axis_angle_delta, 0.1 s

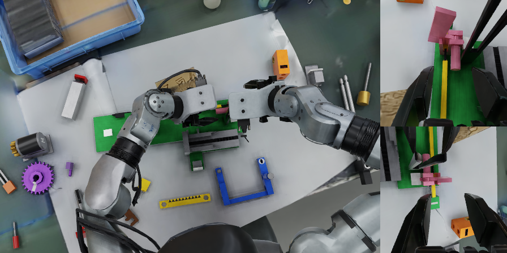R 299 -168 117, 39 27 -88, 92 -19 35, 38. L 309 -96 52, -12 -75 -65, -99 16 0, 44. Camera 155 4 824, 17 -5 -98, -30 -95 0

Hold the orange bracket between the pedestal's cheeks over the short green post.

right position: 0.1 -0.4 0.6; rotation: 0.49 -0.31 -0.82 4.9; gripper: 3.9
left position: -0.3 0.4 1.8; rotation: -0.62 0.54 -0.56 0.7; gripper: 4.6
